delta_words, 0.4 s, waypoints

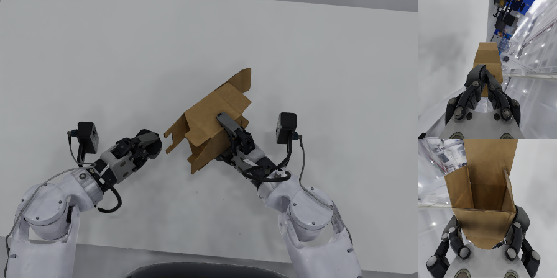R 18 1063 198, -66 24 71, -2 94 -34, 93. L -108 1064 179, 74 26 63, -2 -92 40, 0. Camera 1211, 0 99 16, 100 0 0

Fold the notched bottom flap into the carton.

R right 0 tipaway 0 close 40 L right 37 down 7 away 16 tipaway 0
